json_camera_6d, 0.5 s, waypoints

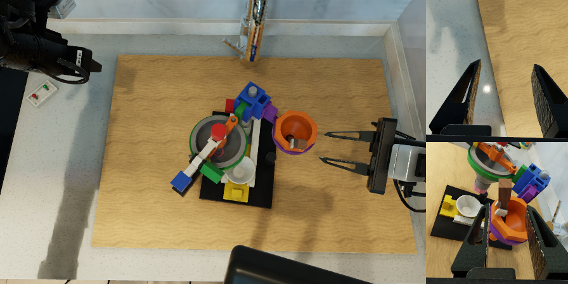R 181 9 516, -94 -15 30, 13 -99 -9, 31. L -236 -136 620, 25 -6 97, 96 17 -24, 44. Camera 706, 0 -36 -93
{"right": {"position": [0.181, 0.009, 0.516], "rotation": [-0.313, 0.041, -0.949, 0.132, -0.988, -0.086], "gripper": 0.031}, "left": {"position": [-0.236, -0.136, 0.620], "rotation": [0.152, -0.984, -0.096, 0.956, 0.171, -0.238], "gripper": 0.044}}

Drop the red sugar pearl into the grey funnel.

{"right": {"position": [0.181, 0.009, 0.516], "rotation": [-0.314, 0.041, -0.949, 0.132, -0.987, -0.087], "gripper": 0.031}, "left": {"position": [-0.410, -0.114, 0.738], "rotation": [-0.245, -0.952, 0.185, 0.968, -0.230, 0.099], "gripper": 0.028}}
